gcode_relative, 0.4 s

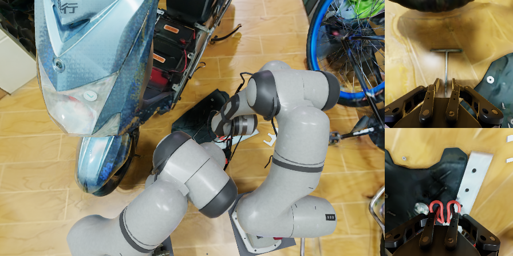R 403 -267 33, -10 9 -99, -90 -43 5, 37. L 268 63 22, 16 23 -96, 82 -58 0, 40. Camera 87 -4 1212, 30 -7 -95, -23 -97 0

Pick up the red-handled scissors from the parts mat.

T1 G91 G1 X0.4 Y0.1 Z-6.9 A0.0 B0.0 C0.0 S37.4
